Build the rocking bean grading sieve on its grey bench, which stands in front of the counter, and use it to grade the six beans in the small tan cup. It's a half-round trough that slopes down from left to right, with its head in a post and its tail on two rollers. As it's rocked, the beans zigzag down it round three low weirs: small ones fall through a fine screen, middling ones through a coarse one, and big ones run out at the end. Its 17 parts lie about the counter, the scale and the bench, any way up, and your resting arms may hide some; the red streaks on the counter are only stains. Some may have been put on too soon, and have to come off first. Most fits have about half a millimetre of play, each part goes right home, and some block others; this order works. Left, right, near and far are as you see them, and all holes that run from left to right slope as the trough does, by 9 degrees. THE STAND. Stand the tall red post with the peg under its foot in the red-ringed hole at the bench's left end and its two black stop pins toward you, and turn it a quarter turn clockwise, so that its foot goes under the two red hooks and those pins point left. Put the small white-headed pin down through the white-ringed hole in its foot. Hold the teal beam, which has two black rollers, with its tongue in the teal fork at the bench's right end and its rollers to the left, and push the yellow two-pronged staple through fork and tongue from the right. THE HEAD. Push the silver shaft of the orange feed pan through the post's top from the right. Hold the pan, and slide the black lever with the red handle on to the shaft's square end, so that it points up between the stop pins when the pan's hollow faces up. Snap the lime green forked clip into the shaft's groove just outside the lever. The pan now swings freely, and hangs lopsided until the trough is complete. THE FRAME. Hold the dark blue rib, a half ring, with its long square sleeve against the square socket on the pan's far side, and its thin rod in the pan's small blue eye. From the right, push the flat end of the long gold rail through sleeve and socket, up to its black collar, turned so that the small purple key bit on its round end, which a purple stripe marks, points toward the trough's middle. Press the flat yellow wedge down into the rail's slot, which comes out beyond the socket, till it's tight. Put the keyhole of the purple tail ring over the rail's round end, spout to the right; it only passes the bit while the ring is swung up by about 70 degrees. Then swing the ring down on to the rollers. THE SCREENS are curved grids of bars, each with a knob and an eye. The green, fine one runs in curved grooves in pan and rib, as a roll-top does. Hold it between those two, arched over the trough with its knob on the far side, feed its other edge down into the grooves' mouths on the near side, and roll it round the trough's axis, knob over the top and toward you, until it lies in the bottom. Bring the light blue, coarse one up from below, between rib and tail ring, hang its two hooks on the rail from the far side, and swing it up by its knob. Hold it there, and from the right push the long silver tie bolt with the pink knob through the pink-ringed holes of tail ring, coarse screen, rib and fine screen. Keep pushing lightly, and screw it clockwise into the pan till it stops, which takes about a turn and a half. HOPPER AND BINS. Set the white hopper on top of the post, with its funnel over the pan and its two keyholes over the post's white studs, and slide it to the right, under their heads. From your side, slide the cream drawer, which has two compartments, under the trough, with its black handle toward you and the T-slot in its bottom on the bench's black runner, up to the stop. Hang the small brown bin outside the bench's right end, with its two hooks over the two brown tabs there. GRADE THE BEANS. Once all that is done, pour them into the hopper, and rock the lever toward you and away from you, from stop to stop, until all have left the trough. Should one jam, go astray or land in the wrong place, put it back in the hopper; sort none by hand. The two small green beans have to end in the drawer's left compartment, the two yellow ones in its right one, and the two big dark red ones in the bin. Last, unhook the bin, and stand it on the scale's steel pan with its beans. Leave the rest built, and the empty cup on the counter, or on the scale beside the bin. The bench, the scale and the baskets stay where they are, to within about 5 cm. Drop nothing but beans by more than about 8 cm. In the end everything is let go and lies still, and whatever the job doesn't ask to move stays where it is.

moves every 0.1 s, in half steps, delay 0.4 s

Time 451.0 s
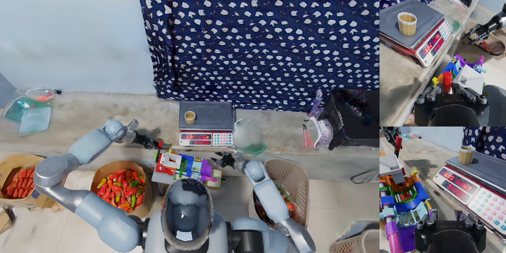C558 R537816400435556552563500578040e618774274 L461795404565576504537473411023e374700328

R516510461e523452474
R514510468496502498500e524452484
R516510467
R512510468
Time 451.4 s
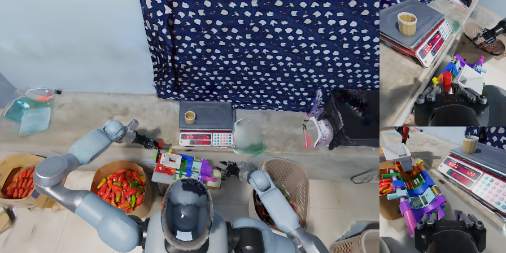C558 R543820388437559551563499578040e625763264 L461795404565576504537473411023e374700328

R511508477
R510506481499500499500e513468494
R508504485e516468499
R506504486
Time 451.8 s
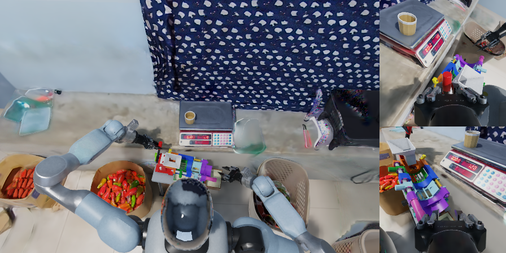C558 R547823380438560551563500577040e629754258 L461795404565576504537473411023e374700328

R506504486
R508502488
R506502489499500499500
R505502493
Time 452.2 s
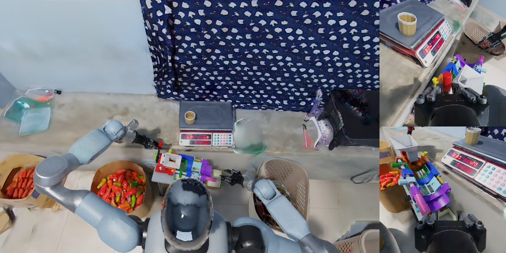C558 R548824377439561550563500577040e630749257 L461795404565576504537473411023e374700328

Re505488503
Re504490504
hold
hold
